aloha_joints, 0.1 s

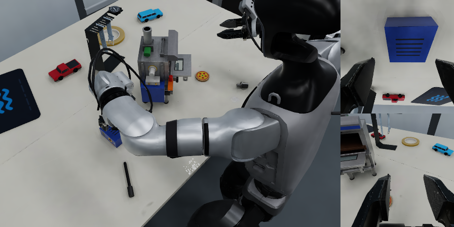R joints 16 -66 -24 -23 65 19 19, 297 -237 165, 86 41 -30, 43 -90 0, 44. L joints -85 57 -70 29 51 -64 -40, 349 174 69, 26 -3 -96, 5 100 -1, 79. Camera -78 437 711, 40 -46 -79, -75 -66 0
[-1.483, 1.003, -1.215, 0.510, 0.894, -1.118, -0.696, 0.99, 0.285, -1.157, -0.414, -0.395, 1.138, 0.326, 0.323, 0.55]

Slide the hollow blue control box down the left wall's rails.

[-1.475, 0.998, -1.219, 0.530, 0.907, -1.114, -0.686, 0.99, 0.285, -1.157, -0.414, -0.395, 1.138, 0.326, 0.323, 0.56]
